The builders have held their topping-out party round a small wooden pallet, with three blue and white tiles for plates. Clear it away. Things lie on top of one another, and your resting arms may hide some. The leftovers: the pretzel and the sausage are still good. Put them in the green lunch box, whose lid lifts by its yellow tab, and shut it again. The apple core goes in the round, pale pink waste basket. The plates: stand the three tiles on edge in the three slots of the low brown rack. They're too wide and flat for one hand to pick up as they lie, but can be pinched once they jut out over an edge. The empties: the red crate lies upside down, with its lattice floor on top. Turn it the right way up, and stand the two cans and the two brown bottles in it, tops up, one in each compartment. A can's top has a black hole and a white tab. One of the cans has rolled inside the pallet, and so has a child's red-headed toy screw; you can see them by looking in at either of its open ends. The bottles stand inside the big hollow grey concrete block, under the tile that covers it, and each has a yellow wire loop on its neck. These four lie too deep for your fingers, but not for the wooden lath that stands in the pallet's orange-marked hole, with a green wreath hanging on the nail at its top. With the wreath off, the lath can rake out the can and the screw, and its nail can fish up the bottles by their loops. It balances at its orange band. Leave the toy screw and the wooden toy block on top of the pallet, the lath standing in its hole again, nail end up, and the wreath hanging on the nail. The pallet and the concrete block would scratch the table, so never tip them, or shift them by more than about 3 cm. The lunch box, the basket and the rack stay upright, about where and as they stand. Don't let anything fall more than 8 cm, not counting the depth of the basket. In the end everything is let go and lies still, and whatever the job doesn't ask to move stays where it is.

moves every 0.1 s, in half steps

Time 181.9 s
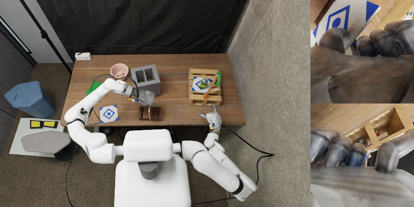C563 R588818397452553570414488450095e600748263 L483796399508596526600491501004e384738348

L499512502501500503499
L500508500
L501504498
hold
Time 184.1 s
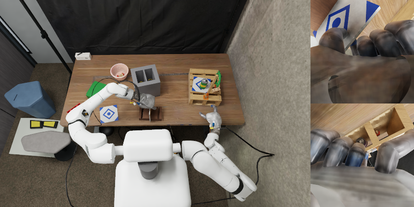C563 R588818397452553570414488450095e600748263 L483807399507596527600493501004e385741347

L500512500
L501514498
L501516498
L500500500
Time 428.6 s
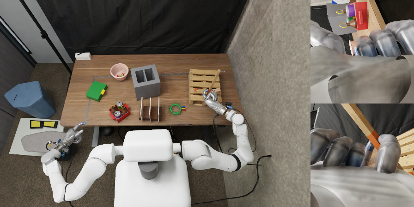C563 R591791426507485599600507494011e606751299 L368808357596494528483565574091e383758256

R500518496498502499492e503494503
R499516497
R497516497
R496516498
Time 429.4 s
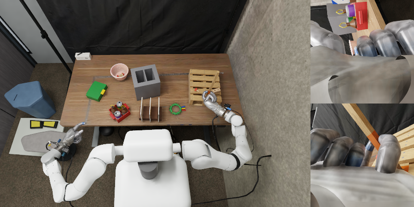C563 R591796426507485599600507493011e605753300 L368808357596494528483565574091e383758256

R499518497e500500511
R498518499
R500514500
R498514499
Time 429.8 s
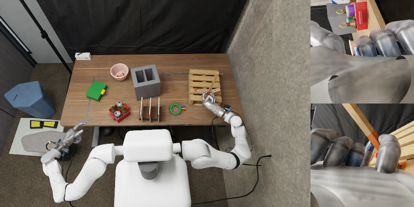C563 R591798426507486599600506494011e604754302 L368808357596494528483565574091e383758256

R498516499
R498516499
R498514499
R498514499
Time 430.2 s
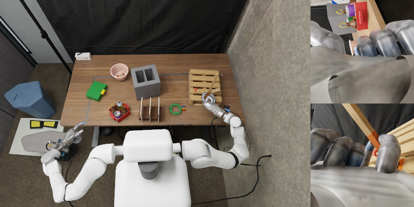C563 R591801426507486599600506493011e603756303 L368808357596494528483565574091e383758256

R498514499e496502514
R498516499e498502514
R498518499
R500516500
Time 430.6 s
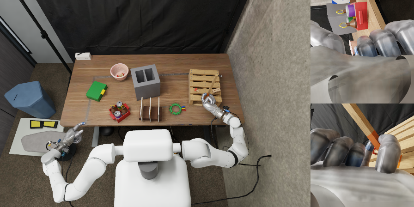C563 R591804426507486599600506494011e602757305 L368808357596494528483565574091e383758256

R500508500
hold
hold
hold
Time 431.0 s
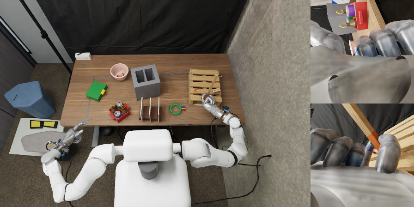C563 R591804426507486599600506494011e602757305 L368808357596494528483565574091e383758256

R498502499500500500535
R498502499500500500535
R498502499500500500523
hold
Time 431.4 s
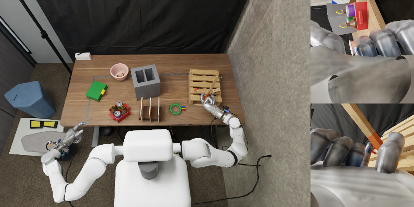C563 R591804426507486599600506494040e602757305 L368808357596494528483565574091e383758256

hold
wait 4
R498504473
R497508445
R491514438495502507500
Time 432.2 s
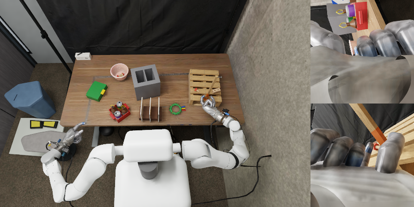C563 R591805421508485599600507493040e603756302 L368808357596494528483565574091e383758256

R485514448491504511500
R474512468485508520500
R467510480482510527500
R459510485481510531500
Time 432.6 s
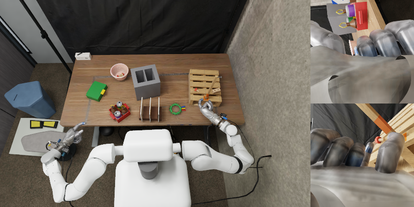C563 R587807415516495599597520486040e606752293 L368808357596494528483565574091e383758256

R458512487479512530500
R459510489478512532500
R457508489480510533500
R457510489481510531500
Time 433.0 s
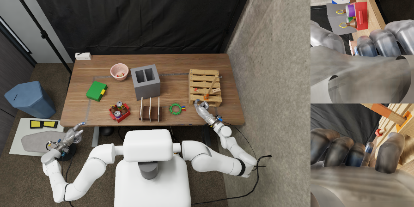C563 R580809413525516595587540470040e608747289 L368808357596494528483565574091e383758256

R459510489479512530500
R458508491478512532500
R456506491480510533500
R456506491481512531500
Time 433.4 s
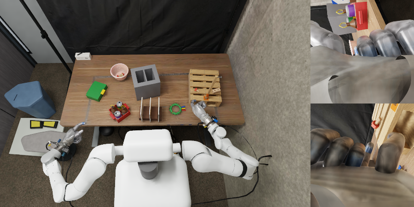C563 R573812411528536589572553455040e608745286 L368808357596494528483565574091e383758256

R458506491481512531500
R458506491480512533500
R460506492481512531500
R458506491481512531496
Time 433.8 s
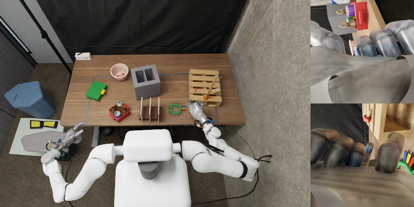C563 R566814410526555579554560441040e608744284 L368808357596494528483565574091e383758256

R460506492482512534500
R459506494482512534500
R459506494481512531500
R459502494481512531500
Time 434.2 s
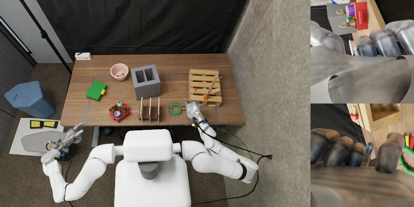C563 R559816408519571568533560427038e607746282 L368808357596494528483565574091e383758256

R458500496482512534500
R460502497483514532500
R460502497483514532500
R457504493480512533500
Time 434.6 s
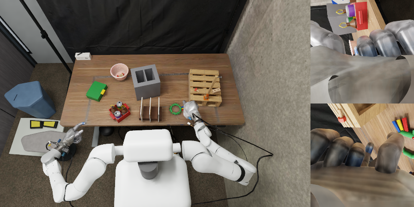C563 R552818407508583555512554417038e605750280 L368808357596494528483565574091e383758256

R459504494480512533500
R460502497483512532500
R462500497483512532500
R461504495482512534500
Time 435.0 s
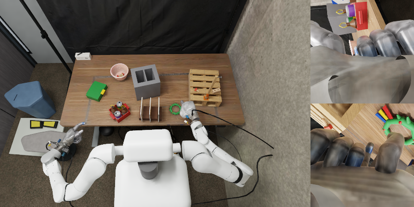C563 R545820406492590543492542410038e602754278 L368808357596494528483565574091e383758256

R461504495483514532500
R460504497481514531496
R458504496480512533500e483524499
R462502497483512532500
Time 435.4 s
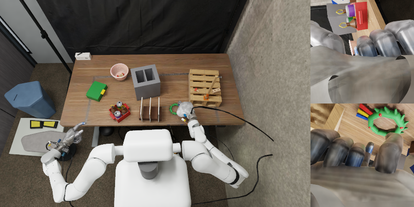C563 R538822404475592531475525406034e598759277 L368808357596494528483565574091e383758256

R465502496483514532500
R463506495483514532500
R465508496483512530500
R475518498490508520500
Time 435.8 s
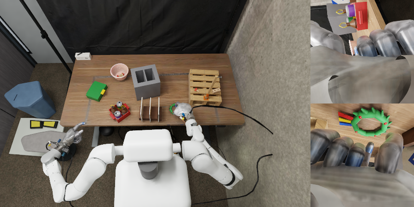C563 R531824403459588523463507407034e593764276 L368808357596494528483565574091e383758256

R487522501494504510500
R494524500495502507500
R496520500
R498518499
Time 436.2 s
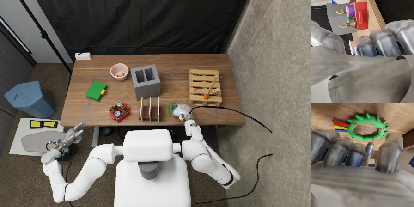C563 R530828403455587521461503408034e591766276 L368808357596494528483565574091e383758256

R498516499
R498516499
R497516501
R498516499
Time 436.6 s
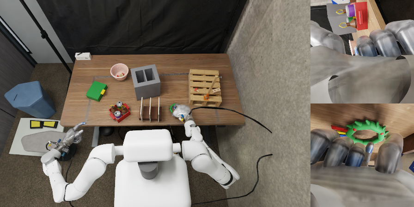C563 R530831403455587521461503408034e590767277 L368808357596494528483565574091e383758256

R500510500
R500504500
hold
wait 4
R497510501500502500500
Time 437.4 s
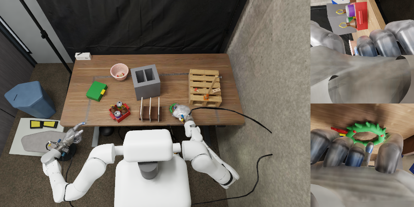C563 R530832403455587521461503408034e590768277 L368808357596494528483565574091e383758256

R497518501
R497518501
R497516501500502500500
R495518502
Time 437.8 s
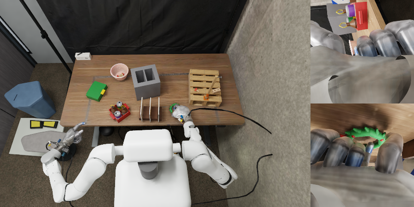C563 R529836403455587522460503408034e588769277 L368808357596494528483565574091e383758256

R496522500499502502500
R497516501
R497508501
hold
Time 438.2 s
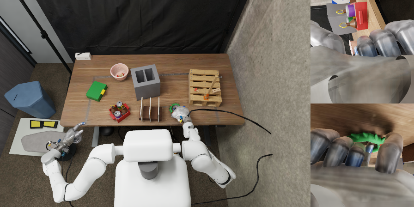C563 R529838404455586522459503409034e587770278 L368808357596494528483565574091e383758256

R498506499500502500487
R500506500498502499487
R500508500
R504506500
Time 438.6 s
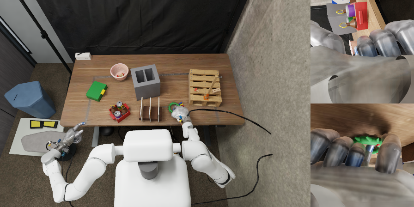C563 R528838404455586523459503409020e586771278 L368808357596494528483565574091e383758256

R503506497500500500481
R503508497500500500481
R503508497498500499489
R503506497498500499489
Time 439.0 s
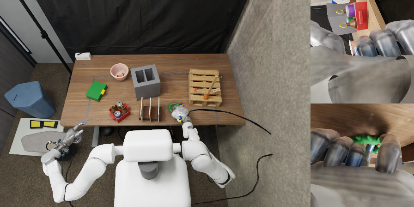C563 R528838404455586523459503409014e586771278 L368808357596494528483565574091e383758256

R503506497498500499489
R505504498
R506502496
R506502496
R500500500
R500500500
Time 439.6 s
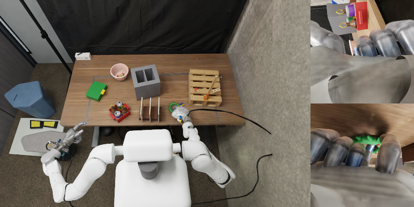C563 R528838404455586523459503409014e587771278 L368808357596494528483565574091e383758256

hold
hold
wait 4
R501472498
R501444498
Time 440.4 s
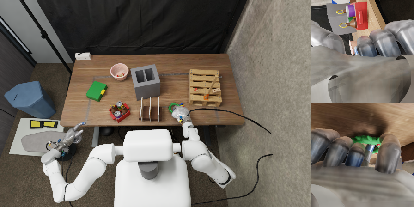C563 R528836403455587521459501409014e587770277 L368808357596494528483565574091e383758256

R508424501505502504490
R519420501505506509490
R545422490506514518490
R566418486507520525490
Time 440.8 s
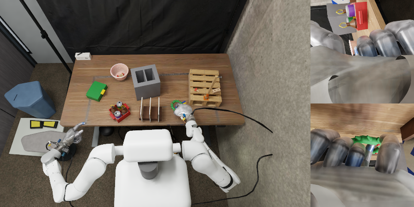C563 R531823402450583525456500410014e590766272 L368808357596494528483565574091e383758256

R581422482506524528490
R587420482507524529490
R590420481507524529490
R592420482507524529490
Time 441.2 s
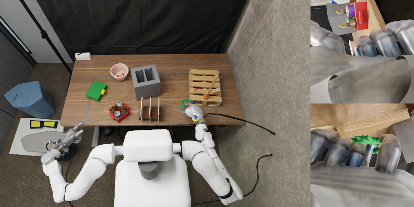C563 R547807397436567537442489419014e586759255 L368808357596494528483565574091e383758256

R593418484505522530490
R592420486503520529490
R595418490503518529490
R594418491502516531490
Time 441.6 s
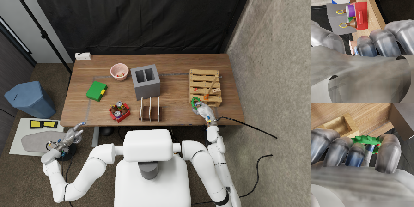C563 R563792394426549546437473427014e582755246 L368808357596494528483565574091e383758256

R597418495500514532490
R596418499498512532490
R601418503498510532490
R602418503498508532490
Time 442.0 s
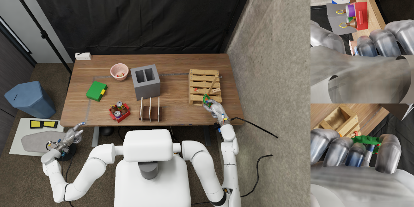C563 R579777392418530548443454432014e582755246 L368808357596494528483565574091e383758256

R604418506498508532490
R601420512497506533490
R596420518499504534490
R595422522499504534490e541512563
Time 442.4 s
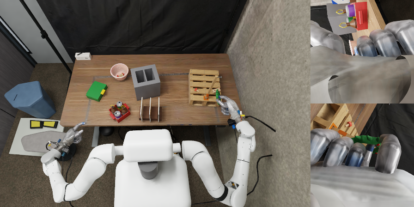C563 R596763394413509549457437435014e589756254 L368808357596494528483565574091e383758256

R587426531501502535490e544512572
R578428541503500534490
R560440555507498531490
R543454563508498527490
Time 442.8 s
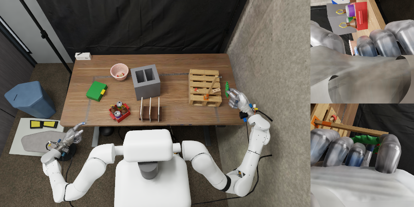C563 R608751403413487547474430433014e597757269 L368808357596494528483565574091e383758256

R529466562507496525490
R516474554507496520490
R509480547507498516490
R501484539507498514490e500516548
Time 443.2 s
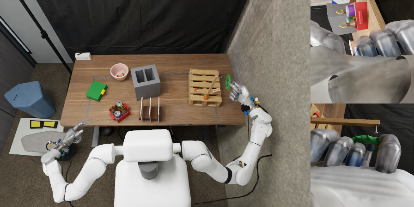C563 R610747412414474544485431430014e600758280 L368808357596494528483565574091e383758256

R501486533506498511490e500514543
R501490524504498506490
R495494513
R489494506
